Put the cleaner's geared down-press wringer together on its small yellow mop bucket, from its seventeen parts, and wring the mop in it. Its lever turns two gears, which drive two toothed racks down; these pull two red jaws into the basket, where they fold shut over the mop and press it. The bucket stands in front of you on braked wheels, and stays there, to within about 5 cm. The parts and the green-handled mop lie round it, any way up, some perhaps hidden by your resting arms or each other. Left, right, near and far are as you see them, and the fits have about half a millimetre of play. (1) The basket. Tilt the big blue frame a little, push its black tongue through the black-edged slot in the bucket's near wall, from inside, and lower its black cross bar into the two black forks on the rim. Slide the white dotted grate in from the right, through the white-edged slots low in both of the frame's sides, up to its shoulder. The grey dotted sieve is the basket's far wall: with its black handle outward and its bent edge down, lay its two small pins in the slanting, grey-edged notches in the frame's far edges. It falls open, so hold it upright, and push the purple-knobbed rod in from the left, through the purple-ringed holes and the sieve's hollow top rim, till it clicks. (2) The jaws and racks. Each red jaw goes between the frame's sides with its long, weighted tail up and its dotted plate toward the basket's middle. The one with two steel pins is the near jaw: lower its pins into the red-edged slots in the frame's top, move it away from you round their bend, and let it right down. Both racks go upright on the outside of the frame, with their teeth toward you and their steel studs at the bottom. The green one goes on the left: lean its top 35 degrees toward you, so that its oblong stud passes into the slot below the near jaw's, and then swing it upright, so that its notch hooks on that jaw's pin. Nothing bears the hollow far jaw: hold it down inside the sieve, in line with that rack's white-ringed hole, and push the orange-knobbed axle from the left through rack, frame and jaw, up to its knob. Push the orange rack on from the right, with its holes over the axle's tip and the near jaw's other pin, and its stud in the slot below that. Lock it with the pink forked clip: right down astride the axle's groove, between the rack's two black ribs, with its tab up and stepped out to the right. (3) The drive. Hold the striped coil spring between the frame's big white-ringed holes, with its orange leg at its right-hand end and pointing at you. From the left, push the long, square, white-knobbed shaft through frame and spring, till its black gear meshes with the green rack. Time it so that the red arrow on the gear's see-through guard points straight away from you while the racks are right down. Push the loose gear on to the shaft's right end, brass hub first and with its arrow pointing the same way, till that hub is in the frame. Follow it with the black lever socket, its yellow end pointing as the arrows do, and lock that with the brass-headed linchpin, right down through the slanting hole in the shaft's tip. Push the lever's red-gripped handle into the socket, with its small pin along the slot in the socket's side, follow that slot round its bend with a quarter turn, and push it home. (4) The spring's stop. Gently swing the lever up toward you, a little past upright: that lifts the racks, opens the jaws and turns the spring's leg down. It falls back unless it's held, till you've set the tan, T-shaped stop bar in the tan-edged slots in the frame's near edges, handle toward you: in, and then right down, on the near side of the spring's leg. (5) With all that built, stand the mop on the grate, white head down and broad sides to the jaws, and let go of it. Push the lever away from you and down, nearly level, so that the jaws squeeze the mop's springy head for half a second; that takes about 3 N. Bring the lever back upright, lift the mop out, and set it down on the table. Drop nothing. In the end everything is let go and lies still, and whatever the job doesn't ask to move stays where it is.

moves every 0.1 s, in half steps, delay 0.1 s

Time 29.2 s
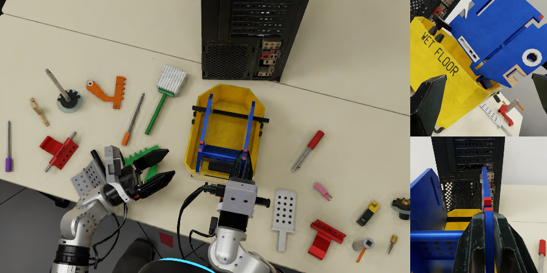C570 R518683310519502598598500481006e537705243 L483703311586478546520432430082e435710246

R501490502
R501496502
hold
hold
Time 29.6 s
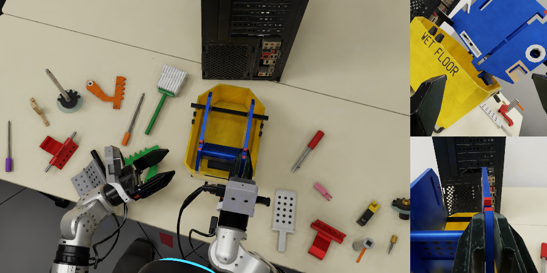C570 R517682310518500598598501482006e537705243 L483703311586478546520432430082e435710246

hold
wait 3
R500508494
R499514488498502501495
R495520483496500501495
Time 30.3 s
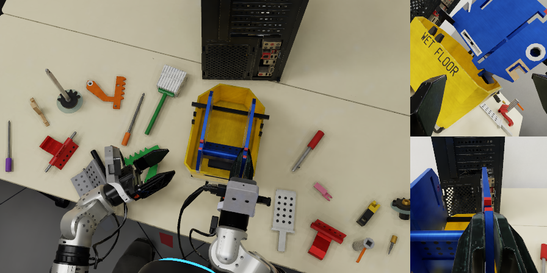C570 R518682310519500598598501481006e538705243 L483703311586478546520432430082e435710246

R491518484
R490514486
R491514492
R492512494494498500495
